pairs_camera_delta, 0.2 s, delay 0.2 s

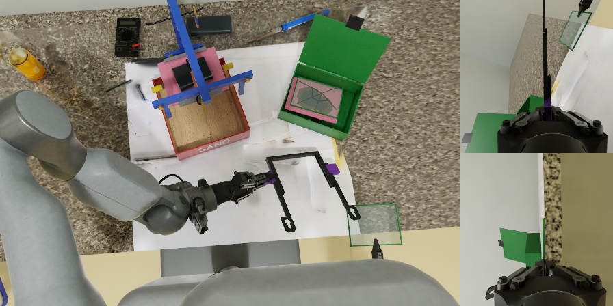R 391 239 1013, -4 -97 24, -1 24 97, 3. L 108 61 956, 89 -24 38, -16 62 77, 11. Camera 1044, 0 -24 -97

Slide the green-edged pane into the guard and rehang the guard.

R: position x=+1 y=-6 z=-28 rotation rx=+0.2 ry=+0.2 rz=-0.1 grip=-3 | L: position x=+0 y=+0 z=+0 rotation rx=+0.0 ry=-0.1 rz=+0.0 grip=-11
